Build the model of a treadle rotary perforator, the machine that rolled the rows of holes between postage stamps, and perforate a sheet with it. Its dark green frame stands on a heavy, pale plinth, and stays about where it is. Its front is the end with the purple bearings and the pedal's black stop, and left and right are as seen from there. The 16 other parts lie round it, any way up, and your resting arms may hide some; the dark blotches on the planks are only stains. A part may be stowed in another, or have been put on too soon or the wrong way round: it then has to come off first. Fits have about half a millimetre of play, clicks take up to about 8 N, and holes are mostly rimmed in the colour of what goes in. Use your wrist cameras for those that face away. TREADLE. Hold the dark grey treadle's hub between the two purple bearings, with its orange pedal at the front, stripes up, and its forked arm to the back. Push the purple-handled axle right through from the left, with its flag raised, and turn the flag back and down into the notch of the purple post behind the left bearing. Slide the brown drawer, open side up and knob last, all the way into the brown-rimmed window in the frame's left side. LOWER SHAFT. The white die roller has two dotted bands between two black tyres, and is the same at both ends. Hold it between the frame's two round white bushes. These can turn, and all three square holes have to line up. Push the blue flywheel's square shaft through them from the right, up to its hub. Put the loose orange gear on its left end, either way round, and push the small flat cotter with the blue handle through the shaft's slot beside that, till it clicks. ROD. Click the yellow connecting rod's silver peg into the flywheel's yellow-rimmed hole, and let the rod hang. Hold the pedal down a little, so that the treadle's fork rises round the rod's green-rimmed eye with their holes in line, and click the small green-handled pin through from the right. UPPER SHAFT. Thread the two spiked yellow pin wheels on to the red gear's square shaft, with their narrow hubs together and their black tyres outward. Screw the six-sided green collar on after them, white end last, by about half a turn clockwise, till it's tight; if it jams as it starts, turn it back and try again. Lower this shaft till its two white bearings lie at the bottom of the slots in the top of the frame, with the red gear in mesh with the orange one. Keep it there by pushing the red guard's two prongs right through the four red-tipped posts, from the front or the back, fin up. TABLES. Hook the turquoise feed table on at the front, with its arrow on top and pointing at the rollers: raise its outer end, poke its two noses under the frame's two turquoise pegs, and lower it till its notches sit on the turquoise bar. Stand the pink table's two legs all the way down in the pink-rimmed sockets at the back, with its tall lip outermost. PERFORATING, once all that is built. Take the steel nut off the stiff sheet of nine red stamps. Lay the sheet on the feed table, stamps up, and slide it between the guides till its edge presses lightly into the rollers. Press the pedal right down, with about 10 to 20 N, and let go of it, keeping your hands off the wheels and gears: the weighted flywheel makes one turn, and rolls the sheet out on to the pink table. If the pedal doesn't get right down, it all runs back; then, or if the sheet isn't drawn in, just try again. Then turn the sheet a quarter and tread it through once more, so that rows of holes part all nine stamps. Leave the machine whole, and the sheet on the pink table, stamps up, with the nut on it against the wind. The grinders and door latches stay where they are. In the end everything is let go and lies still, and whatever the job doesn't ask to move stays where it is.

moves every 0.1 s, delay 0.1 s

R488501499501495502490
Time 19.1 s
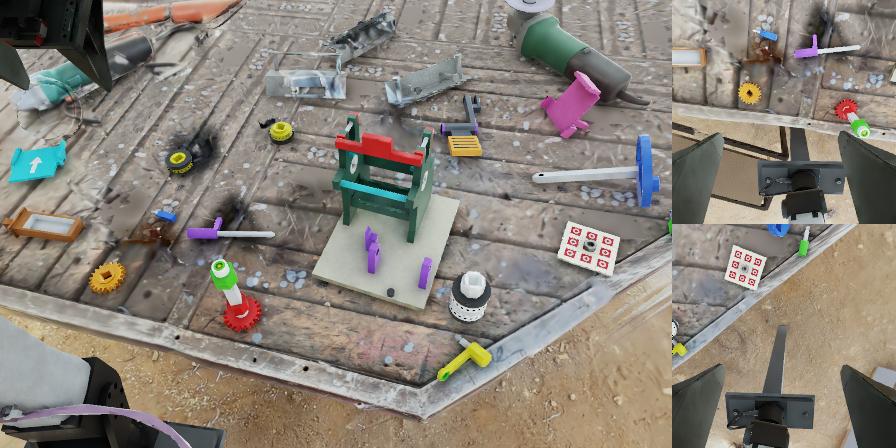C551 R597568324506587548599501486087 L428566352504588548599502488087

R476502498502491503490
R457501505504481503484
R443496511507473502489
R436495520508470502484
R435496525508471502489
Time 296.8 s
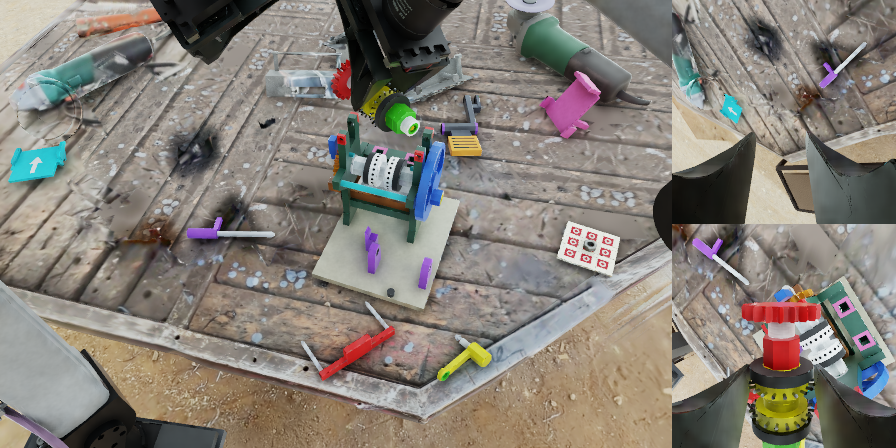C551 R503588361451580535578524557047 L465557350500578562556552435037

R503501507529471474490 L454514495489471474500
R505508505526472473490 L456514496491473476500
R506510505525474474490 L456513496493475477500
R509503506521480480490 L459514495494476477500
R512498505518486486490 L462514496494476476500
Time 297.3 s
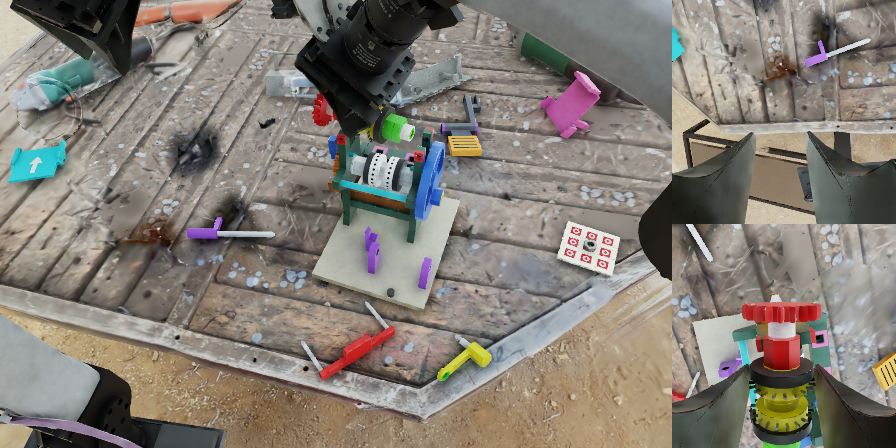C551 R499597363457582538549486586047 L439561352497584554591524467037

R518491507513495491490 L475511495496482480500
R523489508509500494490 L486509495497488483500
R516488504507502496490 L499506495498496489500
R509488501506502498490 L504503495499500493500
R509488500505502498490 L507502496499502496500
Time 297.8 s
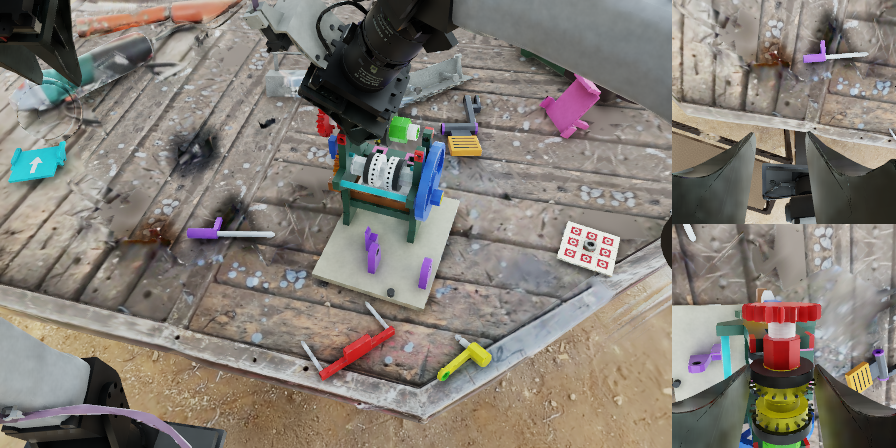C551 R500599364459581541538474589047 L427565353501586550599504491037

R509488501505503498490 L506502496499502497500
R510488501504503498490 L504502495
R509488501504503498490 L504502496
R509488501504503498490 L503502496
R509487501504503498490 L502501496
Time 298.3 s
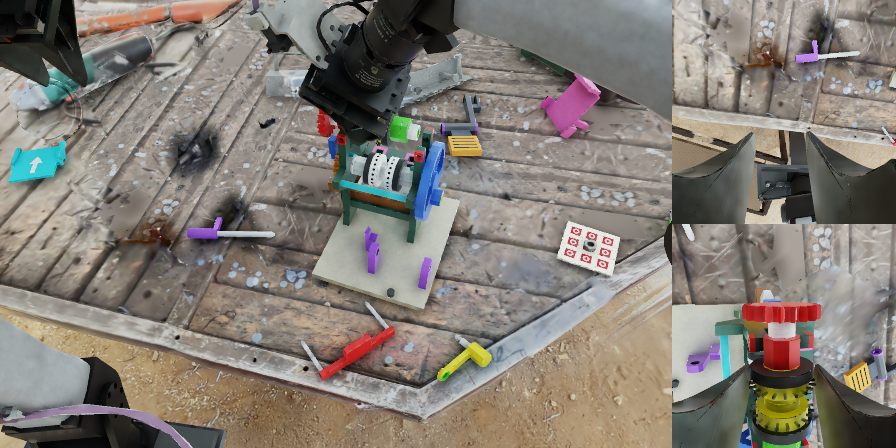C551 R501599364459581541537473589047 L428565352504587550599501489037

R508488501504503499490 L501500497
R506489501503502500490 L500499498
R503493501
R501499501
R500502501
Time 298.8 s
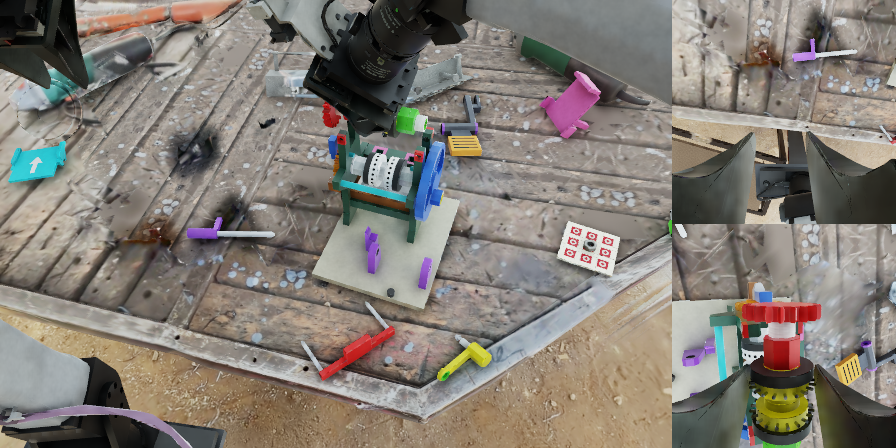C551 R503595364460580545539470587047 L428565352505587550599501489037

R500502501
R500502501
R500502501
R500502501
R500502501
R500502501
hold
R500502501
R500502501
R500502501
R500502501
R500502501
R501502500
R500502500
R500503500
R500503500501500500490
R501505500502500500490
R502505499502499501490
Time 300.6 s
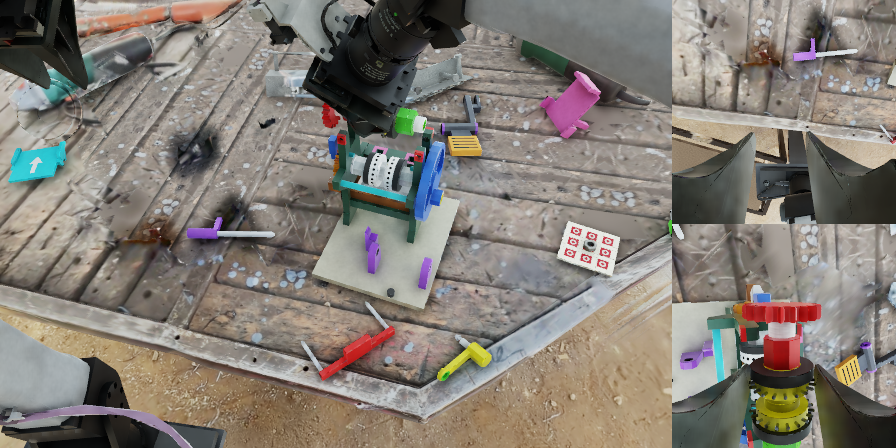C551 R502597364460580546539470587047 L428565352505587550599501489037

R503500497503499502490
R504495497505499503490
R503495497504499502490
R503495497
R503495497
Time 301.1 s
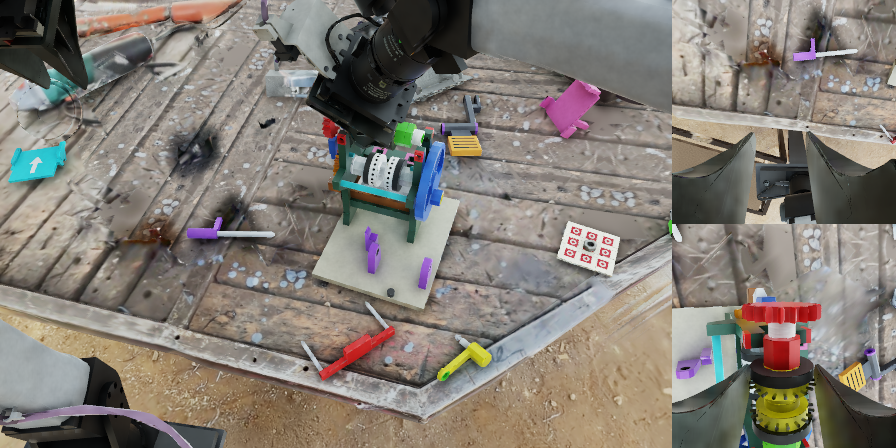C551 R502600364458577547539468586047 L428565352505587550599501489037

R503495497
R503495497
R503496497
R504496497
R503497497
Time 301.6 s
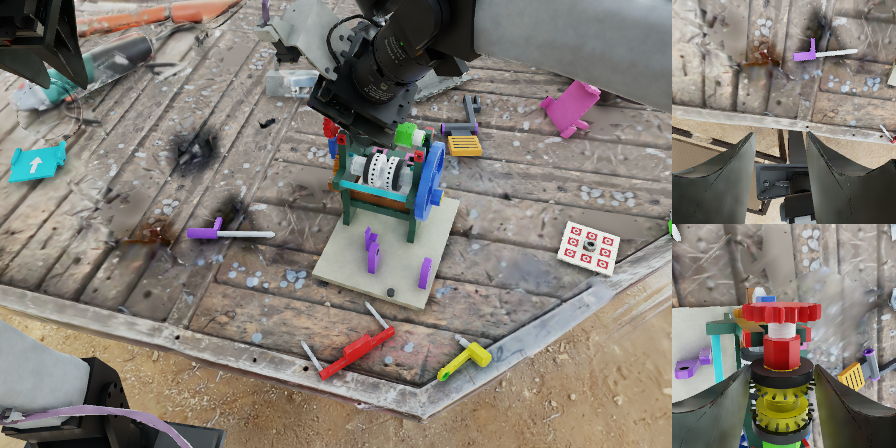C551 R502600364458577548539467586047 L428565352505587550599501489037

R502497498
R501498499
R501498499
R501498499
R500499499
